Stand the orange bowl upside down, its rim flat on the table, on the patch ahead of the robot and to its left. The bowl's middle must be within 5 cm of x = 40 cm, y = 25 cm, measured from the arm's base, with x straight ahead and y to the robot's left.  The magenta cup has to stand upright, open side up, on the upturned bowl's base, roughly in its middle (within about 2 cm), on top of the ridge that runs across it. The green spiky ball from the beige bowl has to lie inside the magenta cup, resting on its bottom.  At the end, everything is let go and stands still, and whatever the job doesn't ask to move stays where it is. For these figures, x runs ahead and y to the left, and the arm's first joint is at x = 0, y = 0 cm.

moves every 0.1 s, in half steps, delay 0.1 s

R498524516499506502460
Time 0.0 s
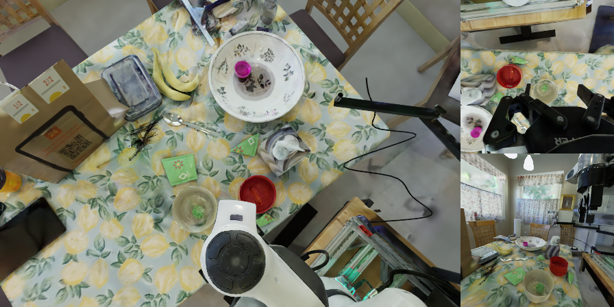C579 R500681229499600492423494437088e591582163

R497550533498510503460
R496566545496514505460
R497580553495518506460
R494586556495520506469
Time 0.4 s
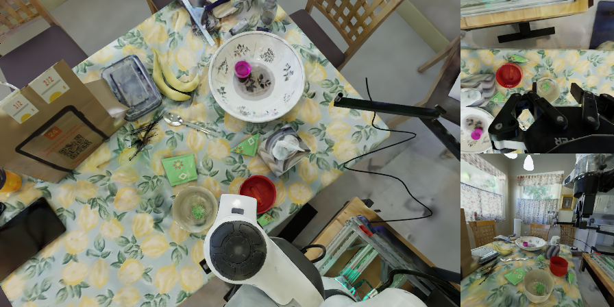C579 R500687234497600492420493441059e587580167

R494584554495520506478
R494584554497520508487
R493584555498522506500
R494582554499522507500
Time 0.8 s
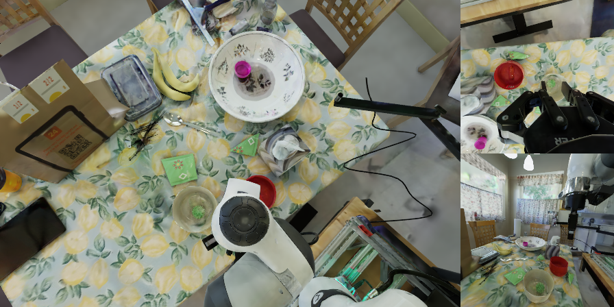C579 R499699241493599492414490449036e578576175

R496584555502524504500
R496588555505526504500
R497586553505528504500
R496588550506532499500
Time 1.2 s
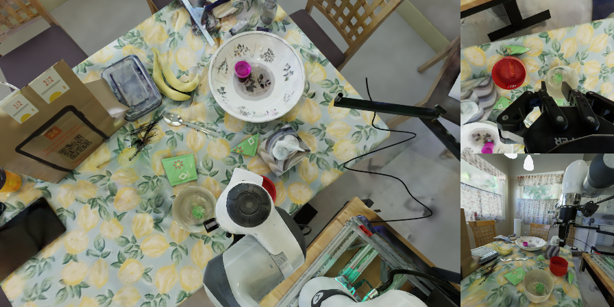C579 R498710248490599495410489457036e569574183

R498590552505534496500
R495586552506536495500
R493586555506536495500
R489586557506538492500
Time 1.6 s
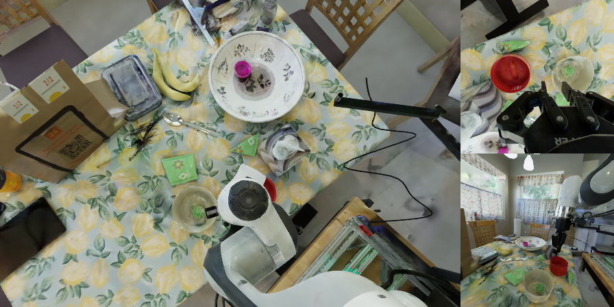C579 R498723255490600500404491474036e557575196

R488586559505542491500
R488588559503546490500
R489580557506550489500
R492574557509552492500
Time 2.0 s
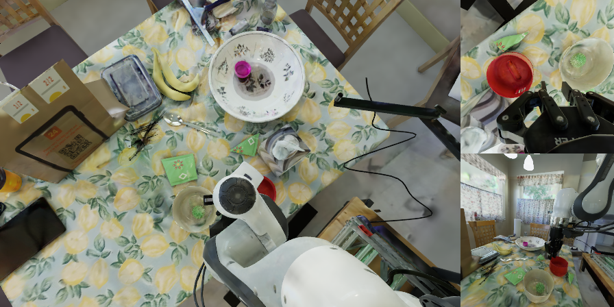C579 R497733261495600504400495493036e547579207

R496556545516550489500
R498540532523548487500
R508522516529542482500
R512508504534538479500
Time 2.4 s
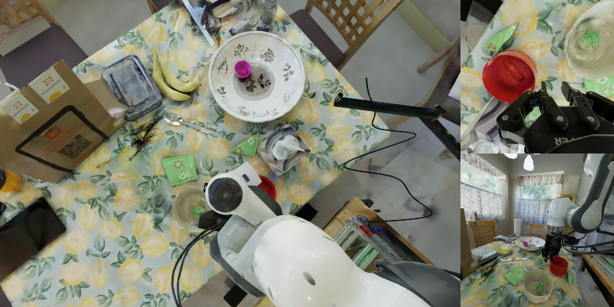C579 R498742267505599513402502520036e535584211

R521498496537532475500
R529492489538530474500
R542492485539528469500
R552490482540528468500
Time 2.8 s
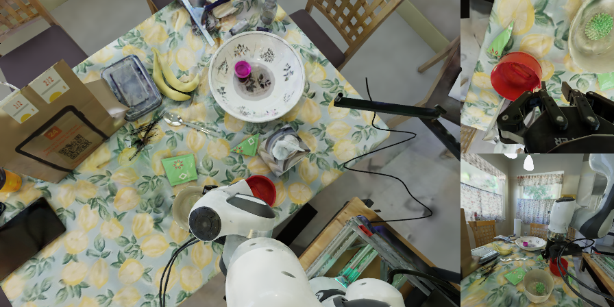C579 R501742265520594528407509535036e526586200

R559490480543526467500
R563488478543524467500
R566488477546520470500e454532396
R568488477549518472500
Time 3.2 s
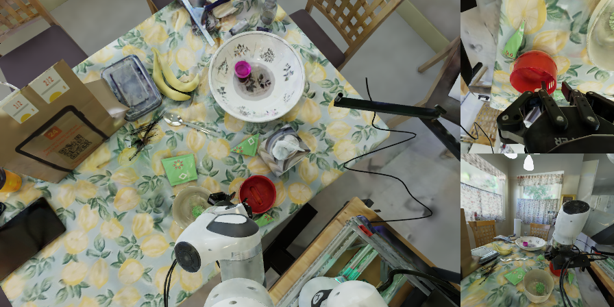C579 R509742260538583542414515549036e518589185

R571490477552516475500
R574490476553514478500
R554490489541510483500
R548490487537508485500
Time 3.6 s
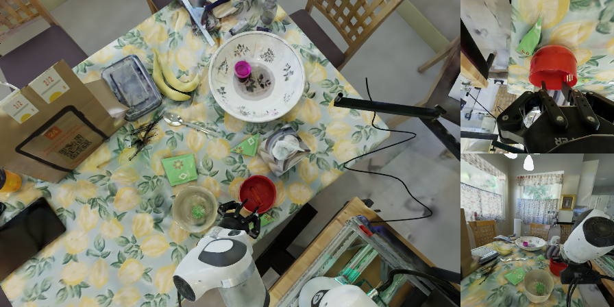C579 R518741255549566556419511558036e513595171

R544490489533510487500
R542492485531510489500
R535492484526508490500e490542434
R529494485523506493500e493542434
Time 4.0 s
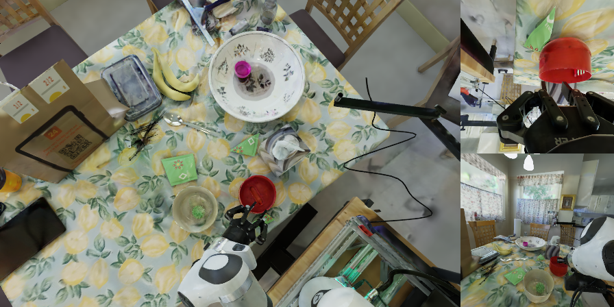C579 R523741254554557562421507561036e510601162

R527492488521506493500
R527492488521506493500
R527492488518506493500e500538444
R525492487516506492500e502538446
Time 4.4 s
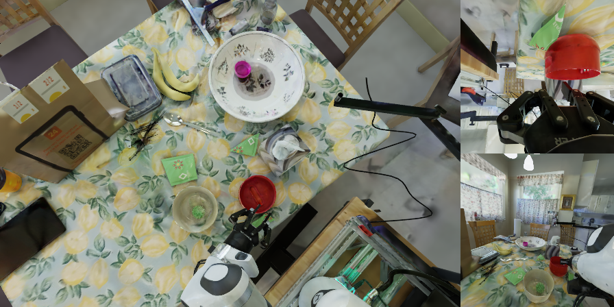C579 R526741252557549566423503564036e509607154

R524492488516504492500
R520492490513502493500
R515494494509502495500
R511492496505504496500e504514478
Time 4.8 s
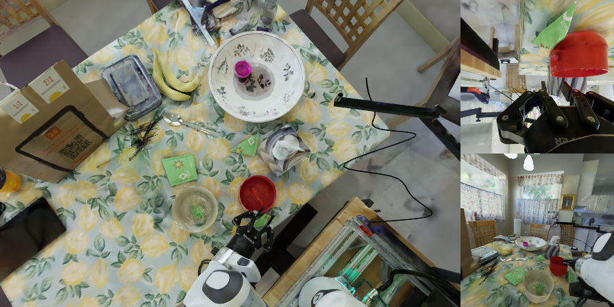C579 R528741251558543569423501564036e509611148

R508492496e505506486
R505494496
R504494495
R502494497
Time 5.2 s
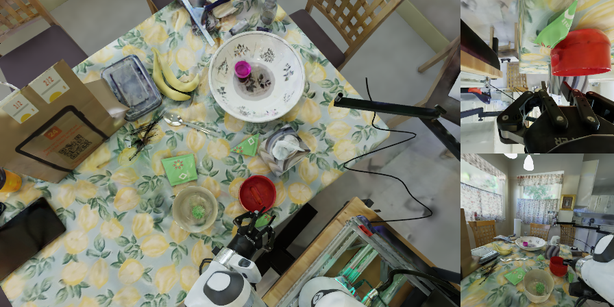C579 R529741251559542569424500565036e509612146

R501496496
R500496497
hold
hold
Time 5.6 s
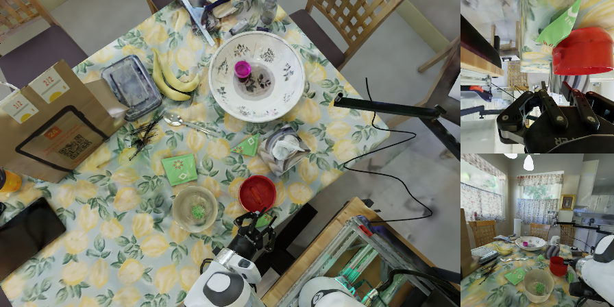C579 R529740250560541569424501566036e510613146

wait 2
R509508517
R521514534
R530524546
R536534555e456572499
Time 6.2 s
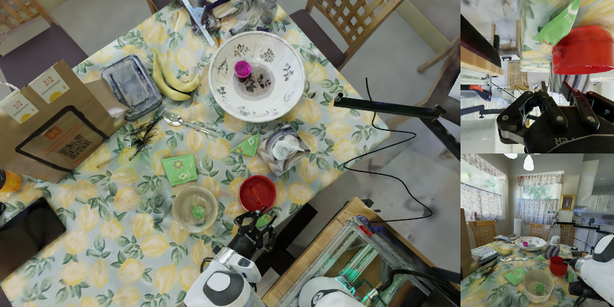C579 R530740252560541568425501566036e508615146

R530540549e455576496
R525542540
R516540525
R509540515
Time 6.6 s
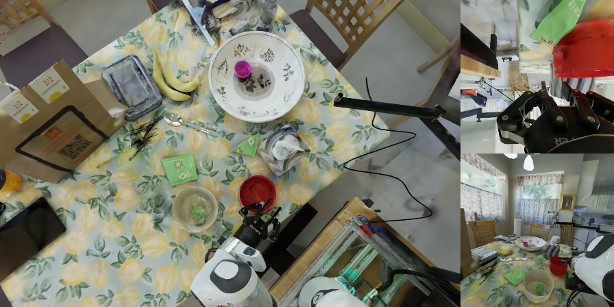C579 R534743257561541568425501567036e504621145

R505536509
R504534508e484540495
R505528506498500503482e487534497
R505524506498498503482
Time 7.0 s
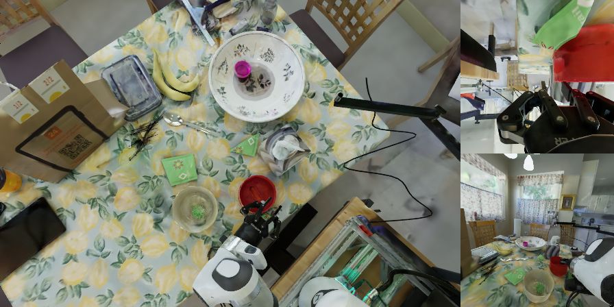C579 R534746258561541568425501566036e503625144

R502520507499498502484
R504518505499498502493
R502516504
R503516502
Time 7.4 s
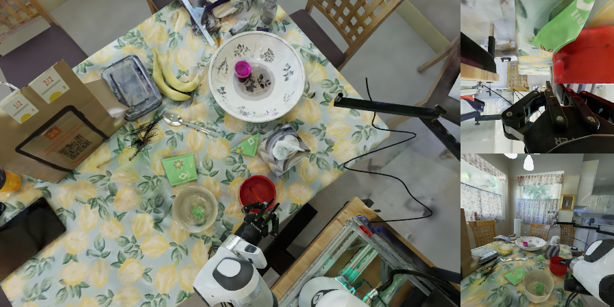C579 R535747259561541568425501566018e502627144

R505514504
R505510504
R505506504
R502504501
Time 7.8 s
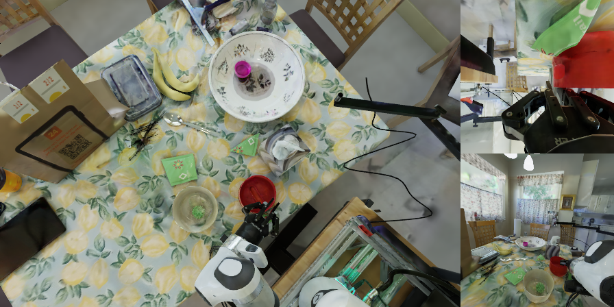C579 R535748259560541569424501565018e502628144

hold
R498500499499500502482
R498500499500500500482
R500498497500500500485
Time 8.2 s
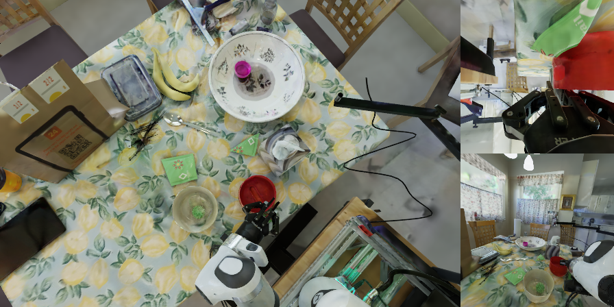C579 R535749259560542569424501566007e501629144

R500498497500500500494
R500498497500500500495
R500498497500500500495
R500498497500500500495
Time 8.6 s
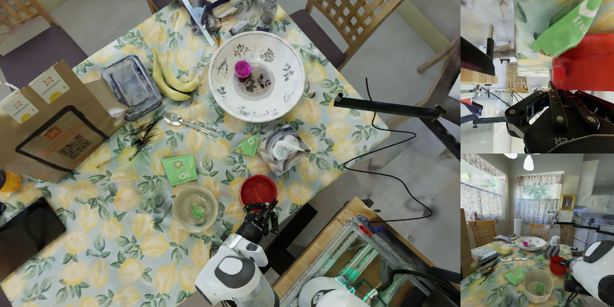C579 R535749259560542569424501566005e501628144

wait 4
R496480495
R495462491
R493448489
R495436486
R501448486
R505464486
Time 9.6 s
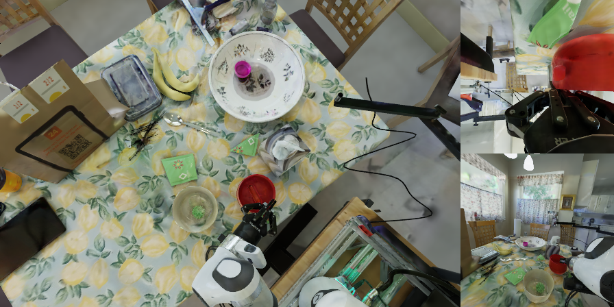C579 R533744259559542569425499566005e504625143

R507478491
R508482496
R504486501
R502492501
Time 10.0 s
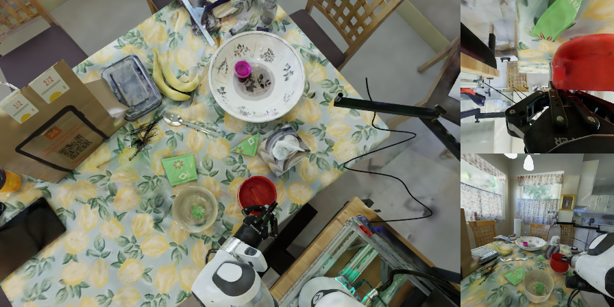C579 R534741258560542568425501566005e507621142

R499496502
hold
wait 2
R485480496497496485495
R472460491495492471495
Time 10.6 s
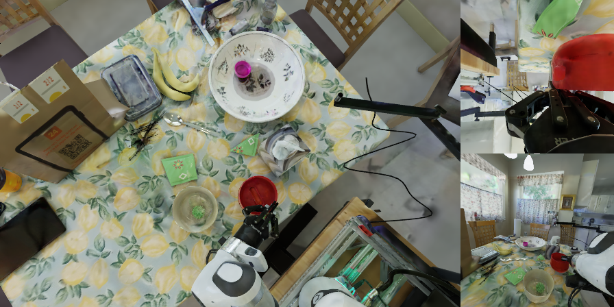C579 R534739258560541568424503565005e508619142

R455444486491488460495
R445440480489486456495
R442440478486486453495
R444442477487488452495
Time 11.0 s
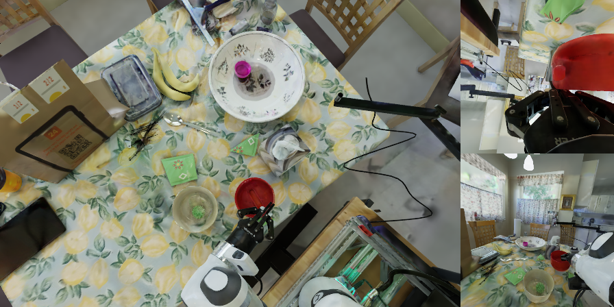C579 R528730255564529571423523560005e511616141

R446444478487488452495
R446448478485486451495
R446456476485486451495
R446462471485486451495
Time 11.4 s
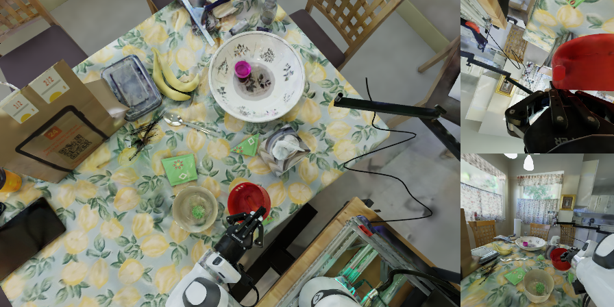C579 R522722253565519573427543553005e513612141

R446468466486486449495
R446472466486484449495
R445478463486484449495
R445482463485484448495
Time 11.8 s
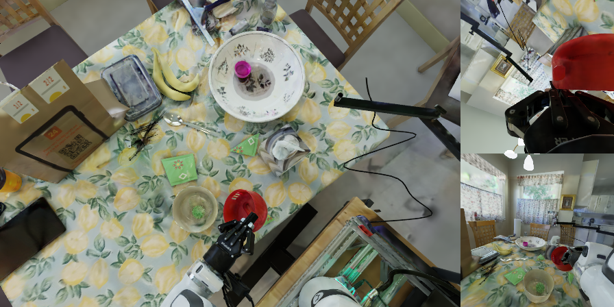C579 R515714248563506577440567544005e514612141

R445488460485484448495
R445492460485484448495
R446498458485484448495
R446502458486484449495
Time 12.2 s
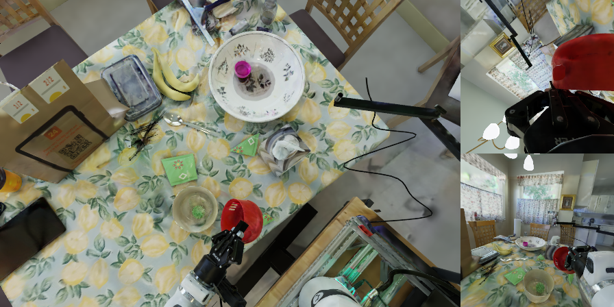C579 R508711243558498581454582535005e515612140

R446506456486484449495
R445510457488484447495
R445516457489484446496
R445522457489484446496e483536489
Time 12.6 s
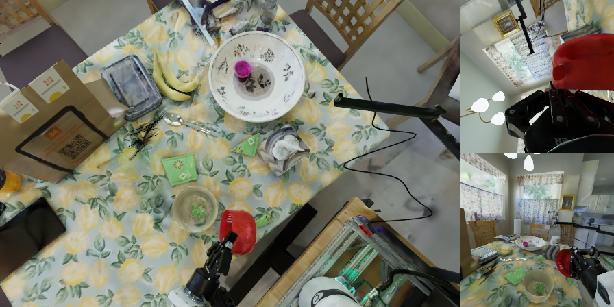C579 R501709236550490586474593525005e515613138

R445530457489484446496e480542487
R446536458489484446496
R445542460487486445495
R447546461488486443496
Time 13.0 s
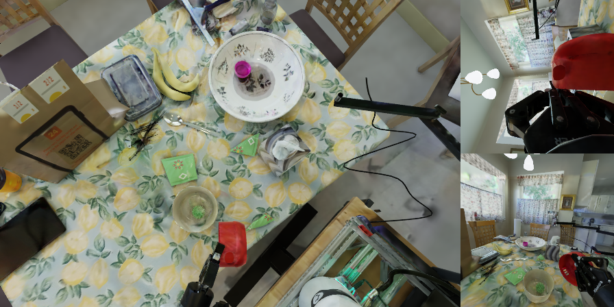C579 R492710229537484591500599517005e515616136

R444552462490486444496
R444556462490486444496
R445560463490484444496
R444564464490484444496
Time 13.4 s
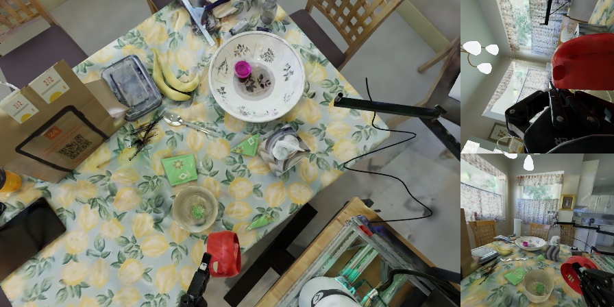C579 R484712223526481595522597513005e515619134

R446568466490486444496
R444570467488486443496
R445574470488486443496
R445576473487486445496
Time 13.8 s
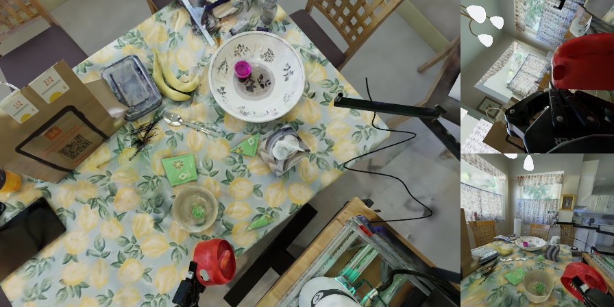C579 R474717217512481597546588511005e514622133

R446582476487486445496
R446586478486486443496
R446592481483486444496e464534517
R447596484483486444496e464530520
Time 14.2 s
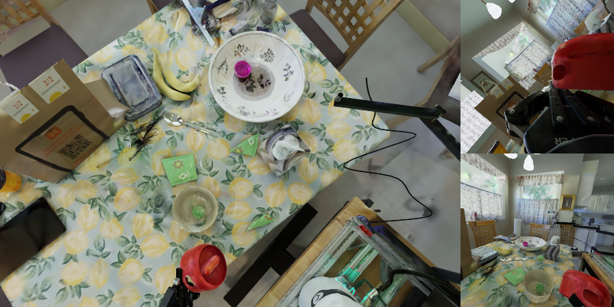C579 R465721213500484599566574512005e513624133

R447598487481486443496
R447598490481486443496
R446598491481486443496
R448598492480486444496
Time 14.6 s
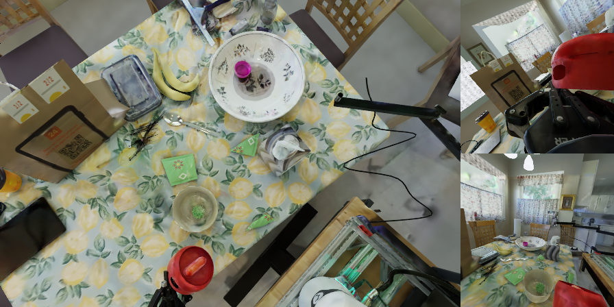C579 R453729210487492599584553515005e510625136

R449598494478486443496
R451598495478486443496
R451596498478486443496
R453594499478484443496
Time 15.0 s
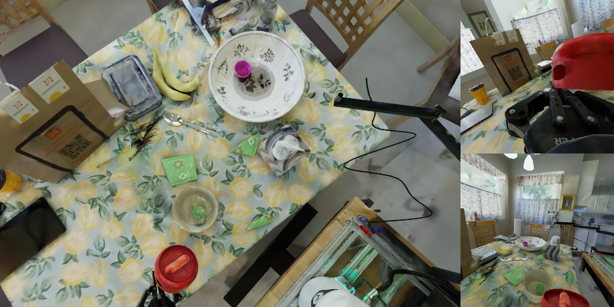C579 R442735210478503598593531520005e507625139

R453596499478484443496
R457596500477486444496
R475586496480490457496
R486586495483494467496
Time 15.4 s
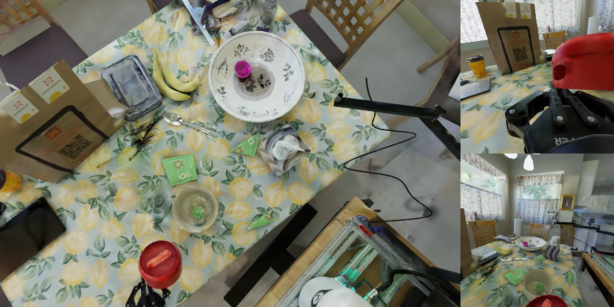C579 R434741211473513595596512526005e504625143

R497586490485494473496
R503588487487496477496
R509584489489496481496
R513586490493498487496
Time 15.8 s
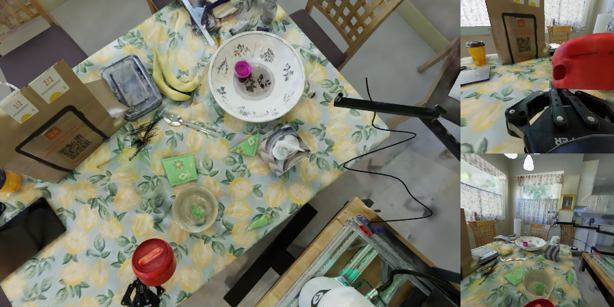C579 R430744211472518594596502528005e502626145

R516586492493500489496
R516588492493500492496
R518588493493500492496
R519586495493502492496
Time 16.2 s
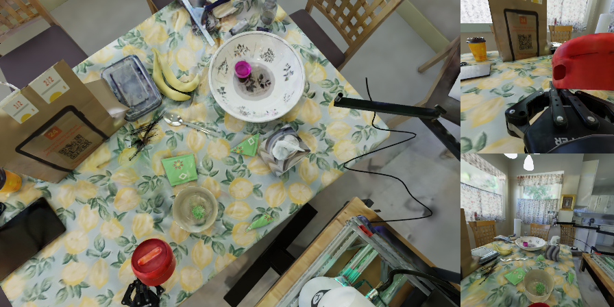C579 R429747211471518594596501529005e501628145

R521586493493502492496
R522580494492502494496
R522574494492502494496
R525568494492504494496
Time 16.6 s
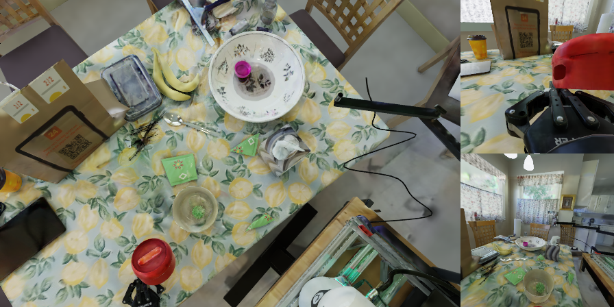C579 R429750211470517594595500530005e500631145

R525566494492504494496
R526564495492504494496
R526564495492504494496
R524558498494504495496
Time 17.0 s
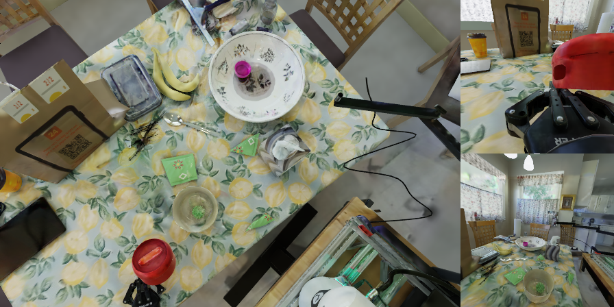C579 R429752210470518594595499530005e500632145

R516542499494504498496
R508522499
R500500500500500500496
R500500500
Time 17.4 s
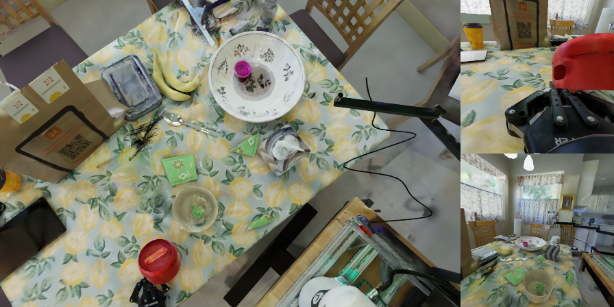C579 R432758209471521594595497530005e498635145

hold
hold
R500500500500500500520
R500500500500500500520
R500500500500500500519
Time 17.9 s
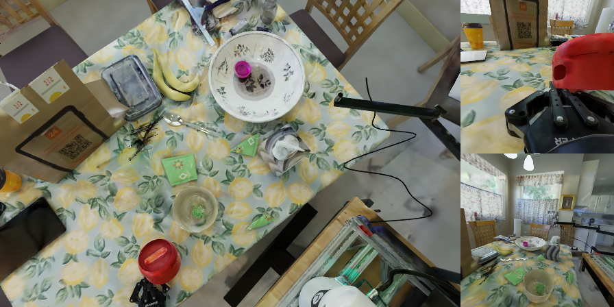C579 R432758209471521594595497530014e498635145

R500500500500500500510
hold
hold
hold
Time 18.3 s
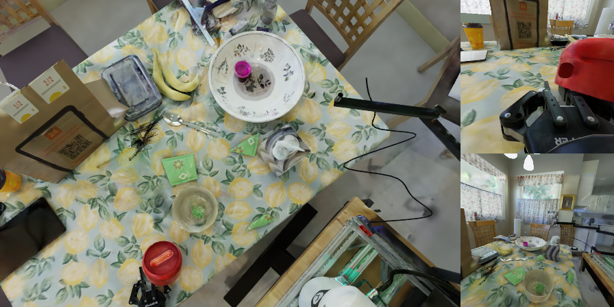C579 R432758209471521593595497530025e498635145

hold
hold
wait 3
R506504482491502498500
R514510463482502497500
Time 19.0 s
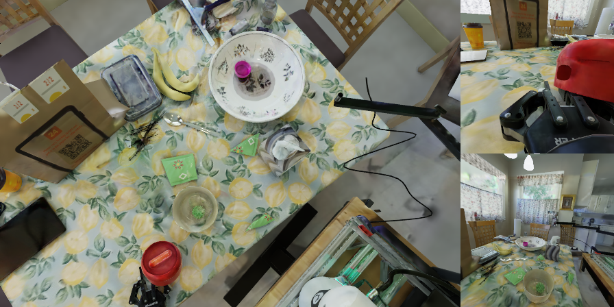C579 R432758209471521593595497530025e499635145

R518512443475502496500
R523508432472502494500
R524500433474502495500
R528494441478502493500
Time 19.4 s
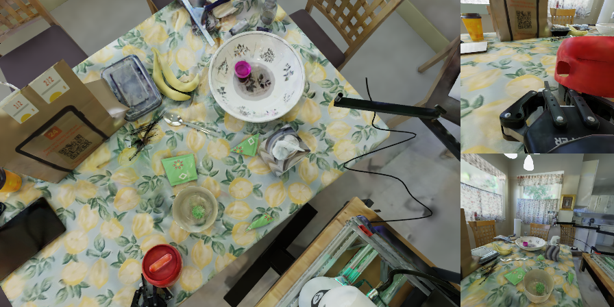C579 R433762201472531591596500530025e499633145

R530492445483502492500
R533494444486502492500
R533478444486500492500
R533462444488500493500
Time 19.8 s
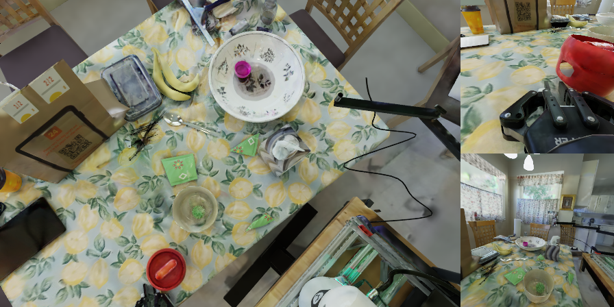C579 R435763193473537589596501528025e501629145

R548452454483506502526
R564444466480514510526
R582456475476522522524
R596470481472526529515
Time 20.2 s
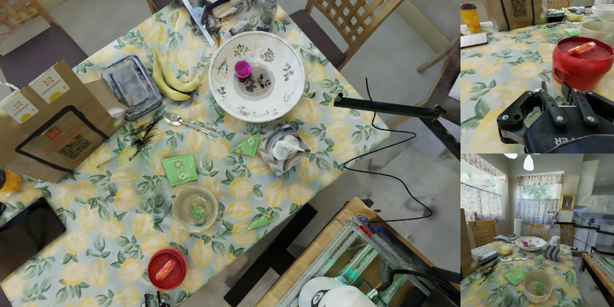C579 R440759188477543587597507522044e503623146

R603482484473530532507
R605486488474532533500
R600486492474534533500
R595484495474534533500
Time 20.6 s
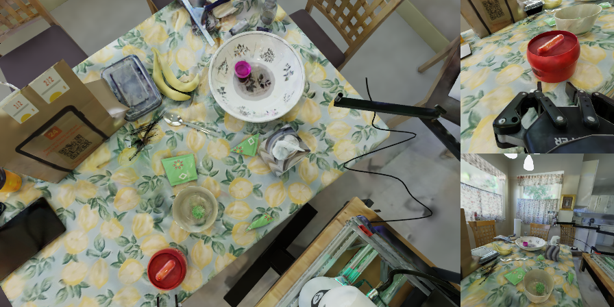C579 R451759186483550585597522507051e506617147

R587480502473536532500
R582476508474538530500
R578474517474540528500
R573472526474542528500
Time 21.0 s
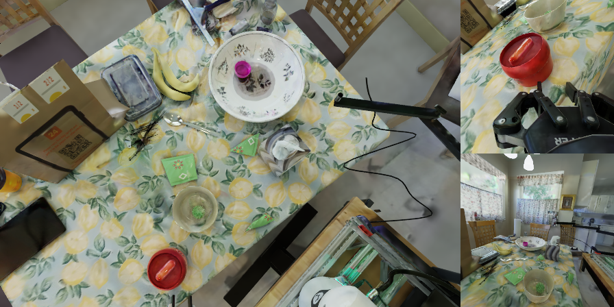C579 R462760187490557581592537485051e508611150

R567472534473544525500
R565470537472544524500e523430571
R559468541473546522500e524432577
R557468544473546522500
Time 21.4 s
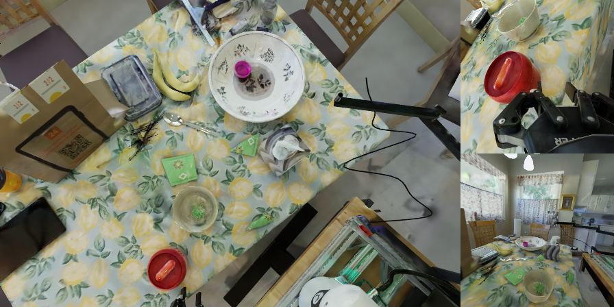C579 R470759192500567574579546459051e509604157

R552466548473546519500
R548464550473546519500
R544462551473546519500
R541462555473546519500
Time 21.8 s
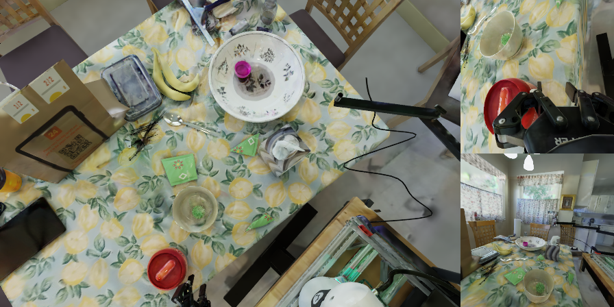C579 R475757201510576564561546436051e511598168

R537462557474546518500
R534462557474546518500
R528460559474546518500
R525460560474544518500
